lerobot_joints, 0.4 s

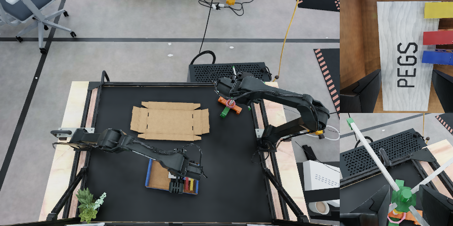R joints -28 80 66 -73 47 83, 224 -313 203, 67 -31 -68, -41 -91 2, 31. L joints -17 142 123 -65 -2 -11, -147 -22 31, -1 -11 -99, -99 12 -1, 54. Camera -294 19 1025, 42 0 -91, 1 -100 0
{"right_j1.pos": -28.3, "right_j2.pos": 79.5, "right_j3.pos": 66.1, "right_j4.pos": -73.0, "right_j5.pos": 47.4, "right_j6.pos": 83.2, "right_grip.pos": 39, "left_j1.pos": -17.2, "left_j2.pos": 141.6, "left_j3.pos": 122.8, "left_j4.pos": -65.0, "left_j5.pos": -1.9, "left_j6.pos": -10.6, "left_grip.pos": 67}

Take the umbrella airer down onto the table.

{"right_j1.pos": -28.4, "right_j2.pos": 79.5, "right_j3.pos": 65.5, "right_j4.pos": -72.3, "right_j5.pos": 47.4, "right_j6.pos": 83.0, "right_grip.pos": 0, "left_j1.pos": -17.2, "left_j2.pos": 141.7, "left_j3.pos": 121.8, "left_j4.pos": -63.8, "left_j5.pos": -1.9, "left_j6.pos": -10.6, "left_grip.pos": 82}
